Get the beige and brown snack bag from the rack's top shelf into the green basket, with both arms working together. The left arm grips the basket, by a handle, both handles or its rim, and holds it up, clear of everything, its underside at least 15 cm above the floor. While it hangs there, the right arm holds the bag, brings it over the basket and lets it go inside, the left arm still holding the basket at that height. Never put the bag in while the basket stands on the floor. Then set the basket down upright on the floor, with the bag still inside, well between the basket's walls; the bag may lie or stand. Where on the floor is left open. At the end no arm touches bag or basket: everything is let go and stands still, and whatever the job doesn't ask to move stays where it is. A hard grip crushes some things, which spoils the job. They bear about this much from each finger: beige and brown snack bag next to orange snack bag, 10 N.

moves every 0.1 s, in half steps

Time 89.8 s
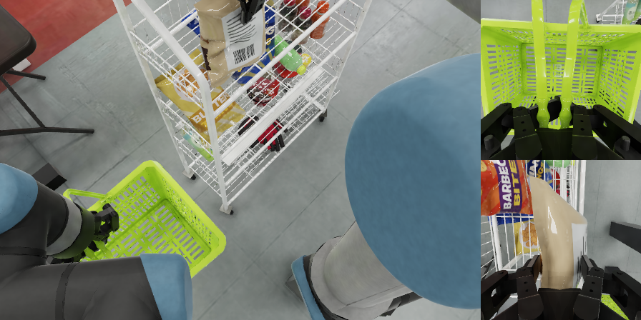C568 R498637382497600502573504431051 L441658273500600500571500571000

R528480490
R522484493501500502500
R513490494
R505496496
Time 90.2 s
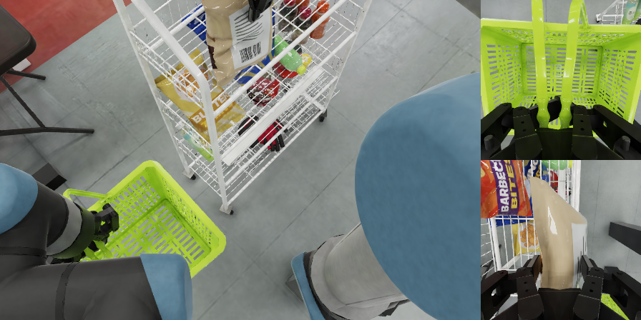C568 R501635381496600503573504431051 L441658273500600500571500571000

hold
hold
hold
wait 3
R508500494500496500500
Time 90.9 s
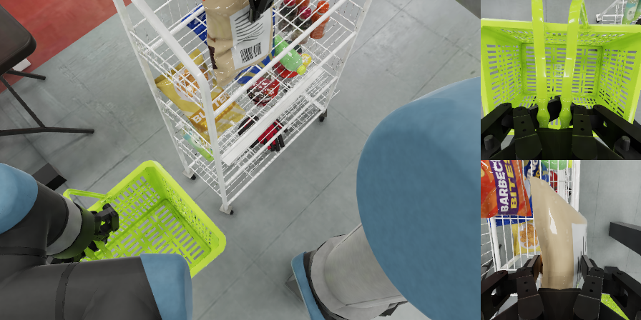C568 R501634381496600503573504432051 L441658273500600500571500571000

R514498486501492502500
R521498478501488502500
R521498475501488502500
R521498475501488502500
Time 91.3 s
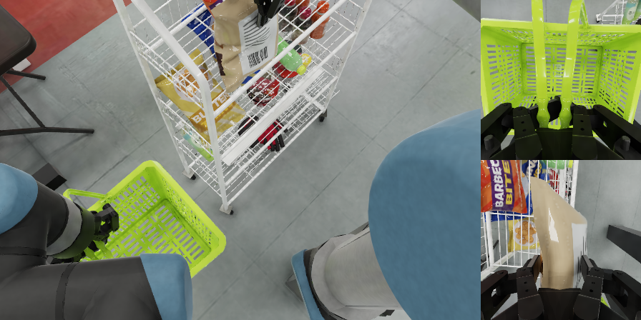C568 R505634377495600503577505437051 L441658273500600500571500571000

R521498475501488502500
R521498478501488502500
R521500478500488500500
R521500478500488503500
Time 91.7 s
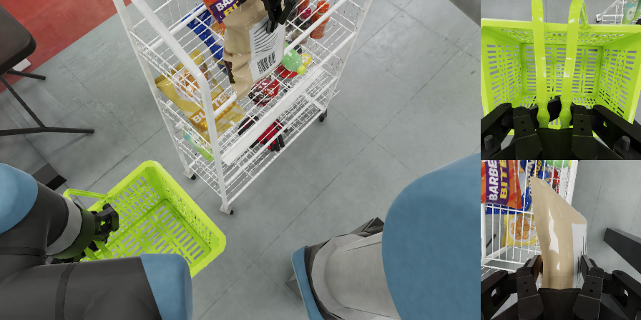C568 R509634373495600503582506443051 L441658273500600500571500571000

R521498475500486503500
R521498475501486502500
R521498475500488500500
R521500475500488500500
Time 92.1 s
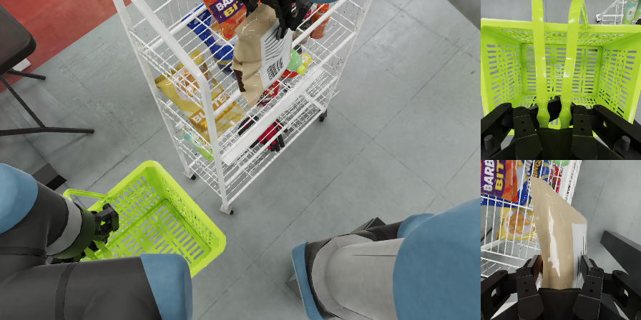C568 R513634368493600503586507450051 L441658273500600500571500571000

R519500479500490500500
R518500478501488502500
R520500477501488502500
R523498474500488503500
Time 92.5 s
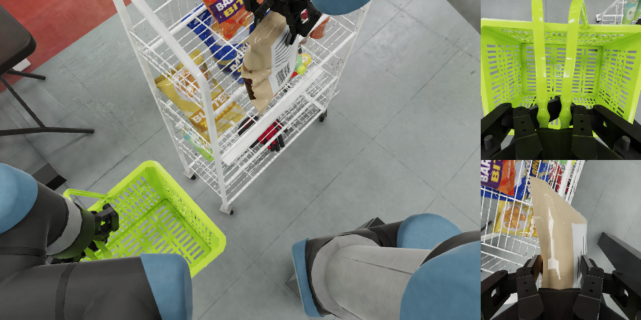C568 R516633364492600503590509457051 L441658273500600500571500571000

R523500474498488501500
R521500475498488501500
R521500475500486500500
R518498478501490502500
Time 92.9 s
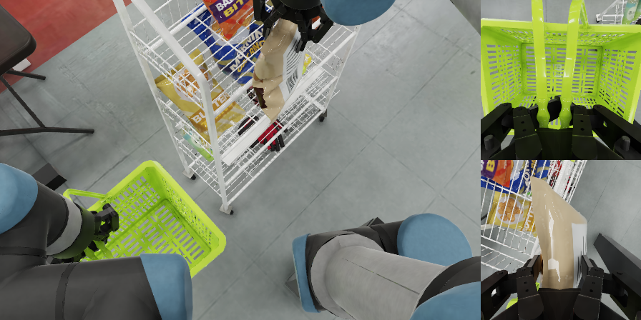C568 R520633360491600503593509464051 L441658273500600500571500571000

R514500476501488502500
R510500471500488503500
R510500467500484503500
R510500467500484503500
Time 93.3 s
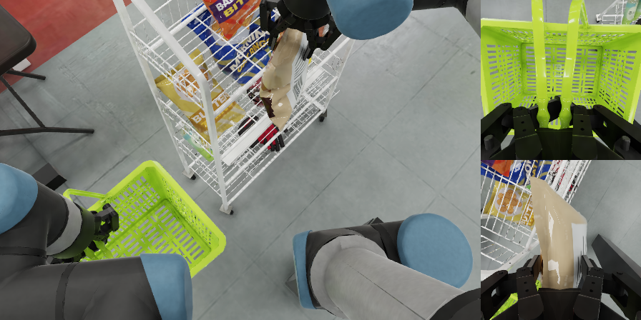C568 R522633355490599503595511472051 L441658273500600500571500571000

R508500468500484503500
R507500477500488503500
R499500476498490504500
R490500475498490504500
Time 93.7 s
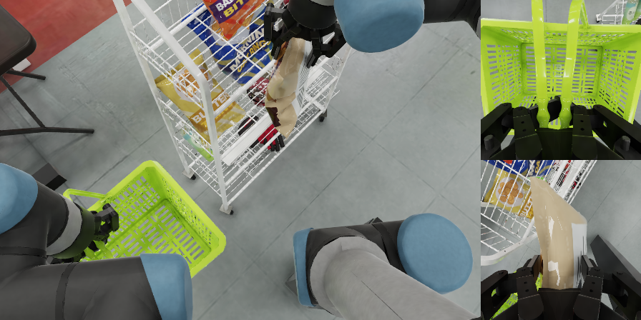C568 R523633350488599502597513480051 L441658273500600500571500571000

R485500468498488504500
R484500470498486504500
R485502468498486504500
R485502471498486504500
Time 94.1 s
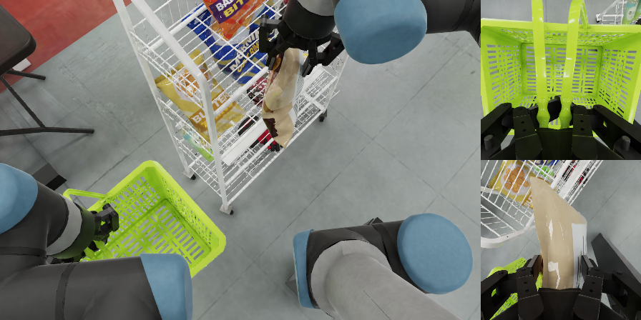C568 R521633345485599500598515488050 L441658273500600500571500571000

R482502471498488504500
R478500472498488504500
R478500472498488504500
R478500472498488504500
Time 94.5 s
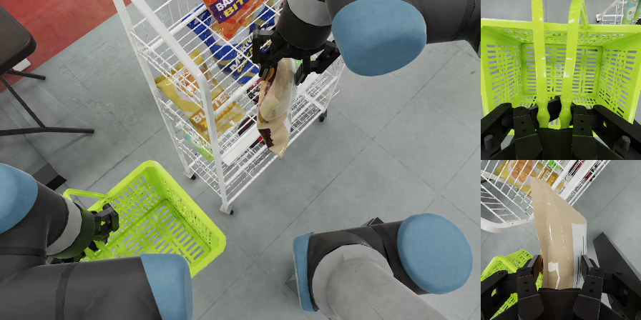C568 R517633340483598498598517495051 L441658273500600500571500571000

R478502472498488504500
R475502471498488504500
R478502472498488504500
R478500472498488504500
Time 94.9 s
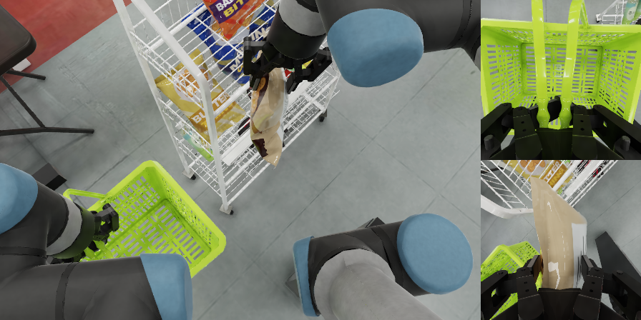C568 R513633336480598496598520502051 L441658273500600500571500571000

R479500473498488504500
R476500473498488504500
R478502472498488504500
R478502472498488504500
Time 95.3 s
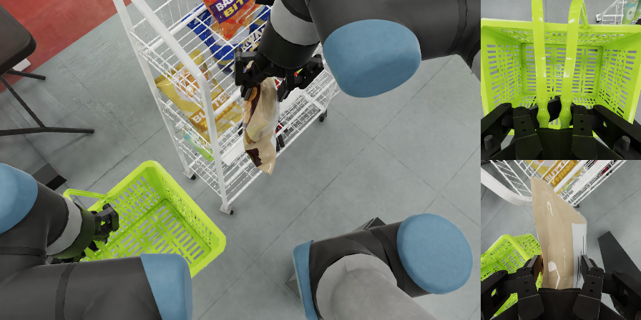C568 R509633331478597494597522509051 L441658273500600500571500571000

R478502472498488504500
R478500472497490505500
R478500472497490505500
R478500472498488504500
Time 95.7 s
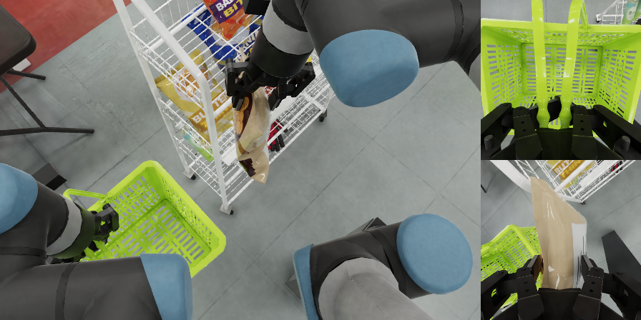C568 R506633326476597491596525515050 L441658273500600500571500571000

R476502473498488504500
R476502473498488504500
R476500473498488504500
R476500473498488504500
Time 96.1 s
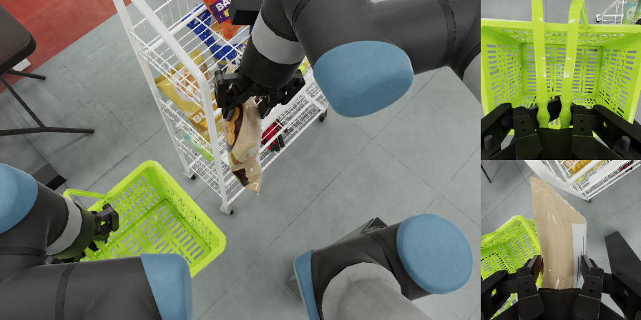C568 R501633322474596489594528522051 L441658273500600500571500571000

R477500475498488504500
R477502475498490504500
R476502476498488504500
R473502476498488504500
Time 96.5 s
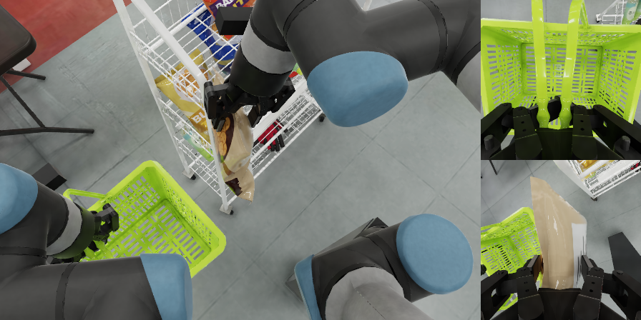C568 R497633318472595486591530528050 L441658273500600500571500571000

R474500477498488504500
R474498477498488504500
R473498478498488504500
R474498480498488504500
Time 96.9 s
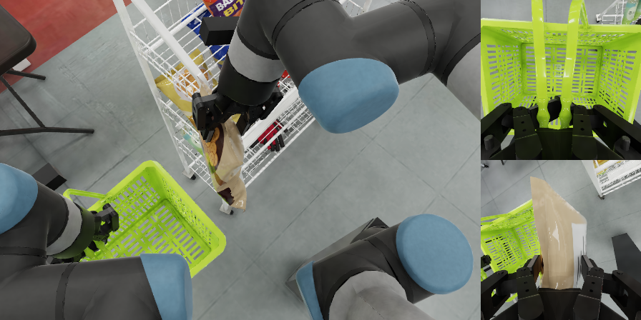C568 R493633313471594483588533534050 L441658273500600500571500571000

R472498481499490506500
R472498481499490506500
R469498481499488506500
R471498480498488504500
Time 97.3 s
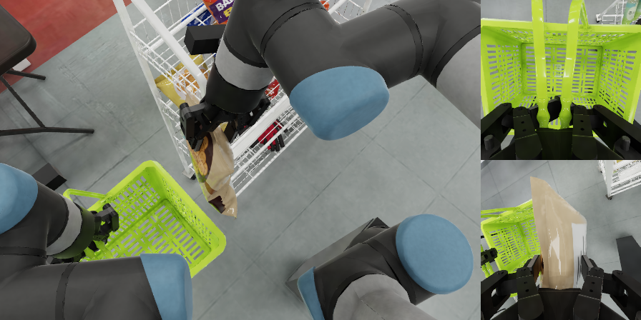C568 R488633310469593481584536540050 L441658273500600500571500571000

R471498482498488504500
R471498482498488504500
R472498484499488506500
R471496482499488506500
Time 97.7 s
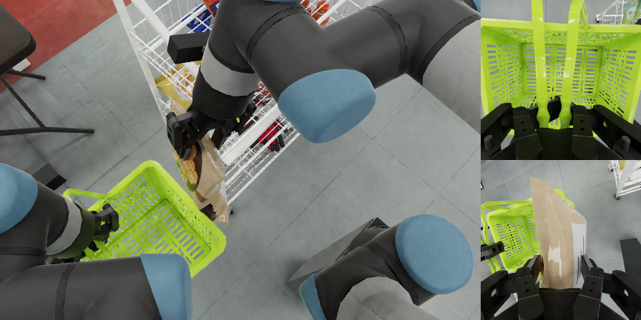C568 R483633307468592478580539546050 L441658273500600500571500571000

R471496482501490504500
R469498481500488503500
R471498482498488504500
R469498481498488504500
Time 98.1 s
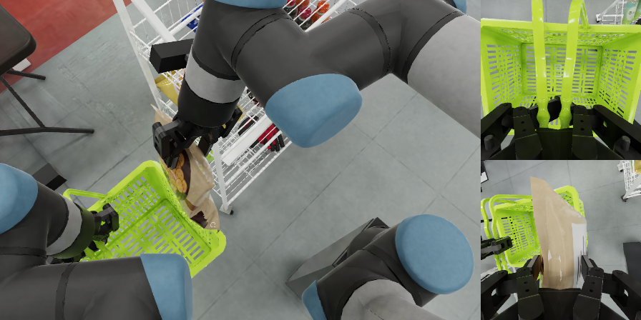C568 R479633303468591475576541551050 L441658273500600500571500571000

R469498481499488506500
R472498481499490506500
R475502484498490504500
R476508486498492504500
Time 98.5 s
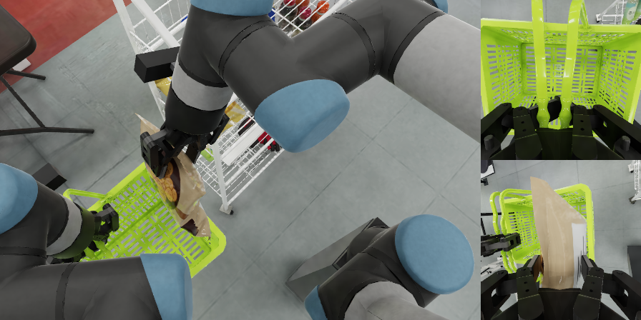C568 R474633300467590472571543555050 L441658273500600500571500571000

R473514486500490503500
R475516484499490506500
R474516483500490503500
R482512486500494503500
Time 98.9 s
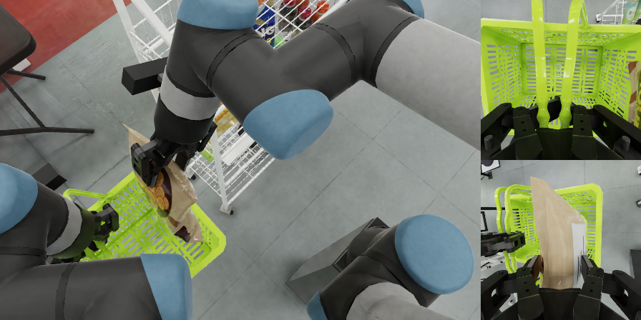C568 R470636297467589470567545559050 L441658273500600500571500571000

R487518490498496501500
R492524493
R491532495
R492532493498498501500
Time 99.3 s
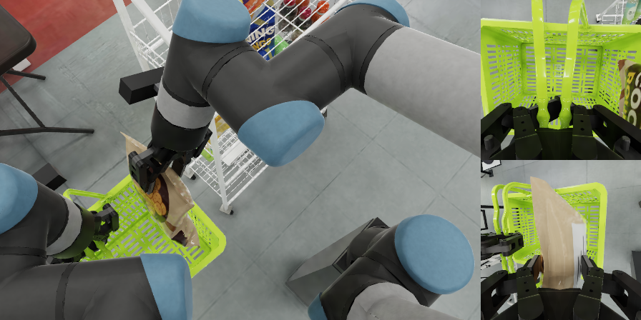C568 R468641296466589469566546560050 L441658273500600500571500571000

R492534493
R492532493498496501500
R493526495
R495526494
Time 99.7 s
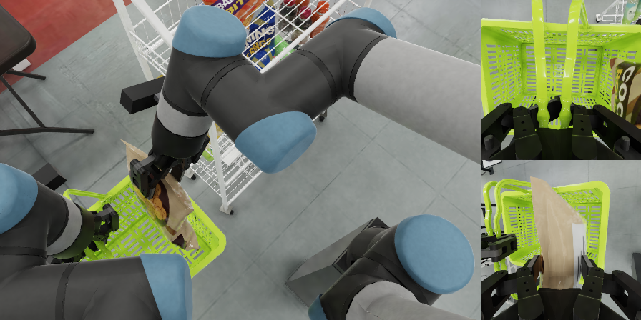C568 R467646295466589468565546561050 L441658273500600500571500571000

R495530494
R495534494
R496534495
R496534495
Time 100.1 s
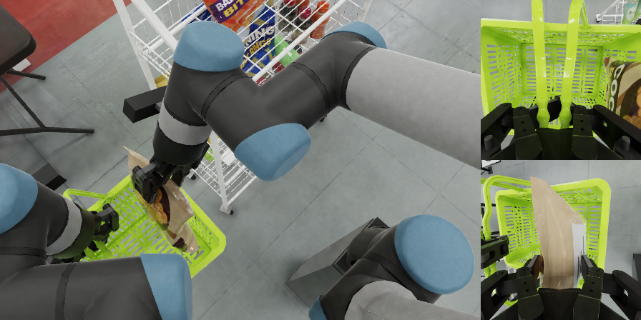C568 R467651295466589468565546561050 L441658273500600500571500571000

R496536495
R496534495
R498526494
R497526492
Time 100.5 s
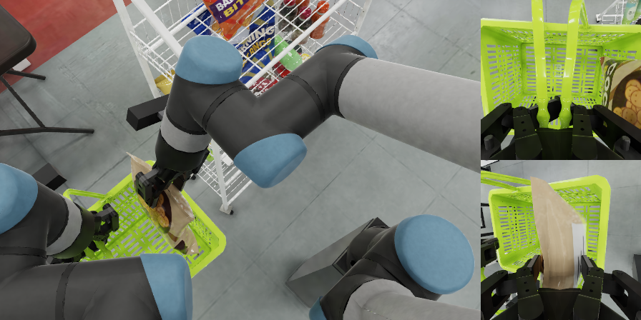C568 R466657294466589468565546561050 L441658273500600500571500571000

R494528492
R493534491
R493534491
R493534491
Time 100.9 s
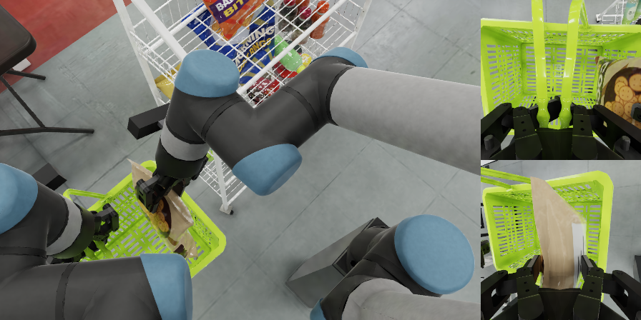C568 R465662293466589468565546561050 L441658273500600500571500571000

R493532491
R493532491
R494524492
R493526491
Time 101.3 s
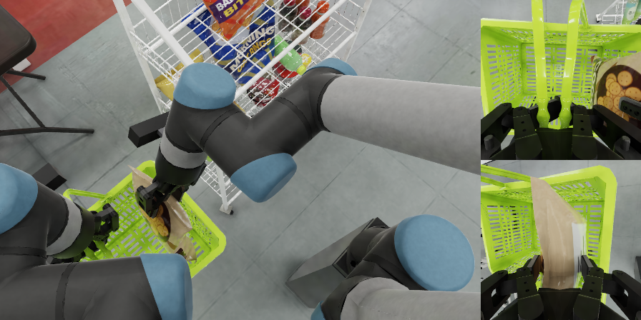C568 R464667292466589468565546561050 L441658273500600500571500571000

R491526489500500497500
R490532487
R488532489
R488532489
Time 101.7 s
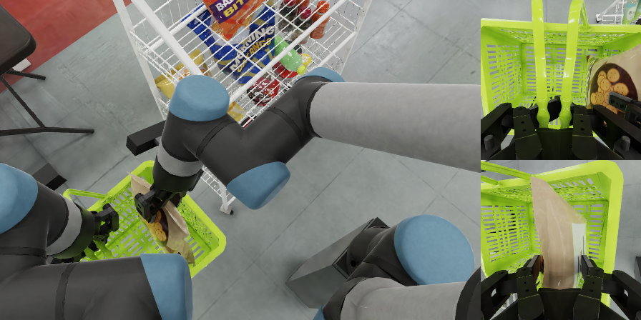C568 R462672291467589469565545561050 L441658273500600500571500571000

R490532487
R490530487502500499500
R491526489
R491524489
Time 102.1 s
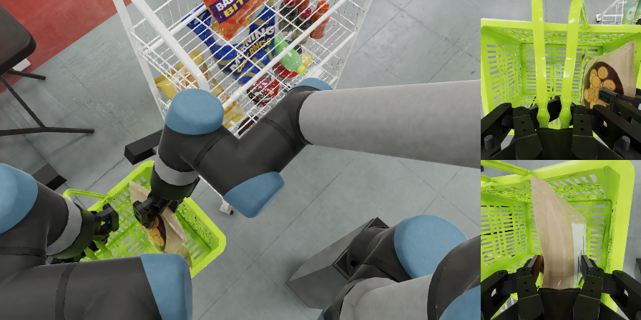C568 R460677289467589470565545561050 L441658273500600500571500571000

R494522489
R494522489
R494520492500500497500
R494518492
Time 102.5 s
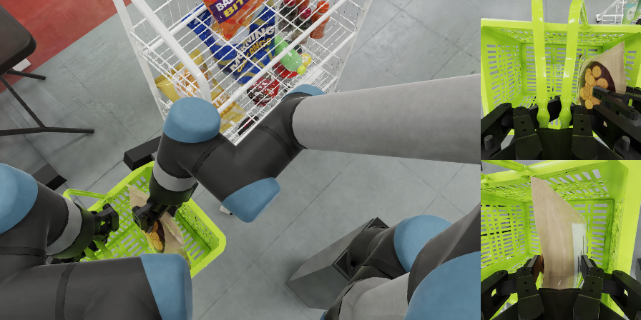C568 R459680288468590470565544561050 L441658273500600500571500571000

R495516494
R495514494
R495514494
R495514494
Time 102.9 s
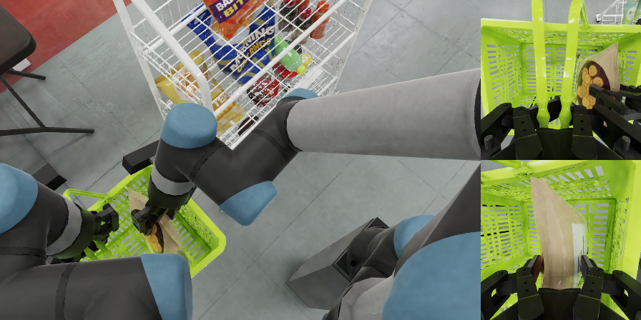C568 R458683287468590470565544562050 L441658273500600500571500571000

R496512495
R496512495
R498510494
R498508494500500497500
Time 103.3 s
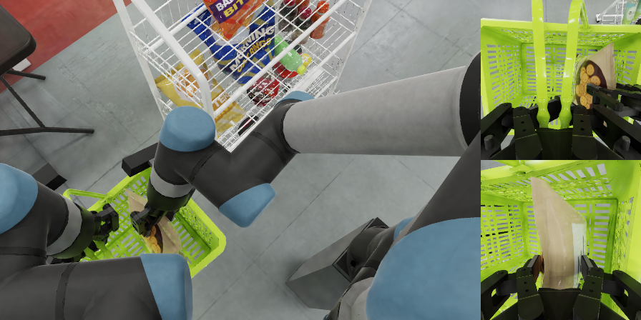C568 R458684286468590470566544562050 L441658273500600500571500571000

R499508496
R498508497
R498508497
R498506497
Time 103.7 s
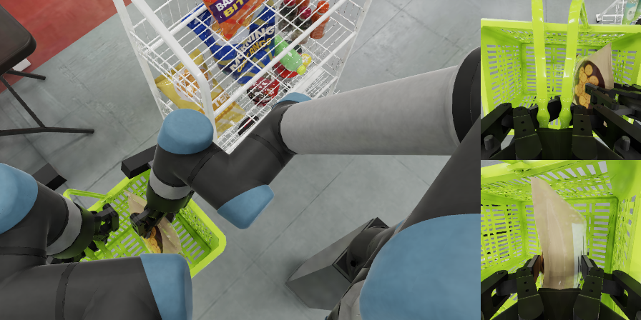C568 R458685286469590470566543562050 L441658273500600500571500571000

R498506497
R498508497
R498508497
R498508497
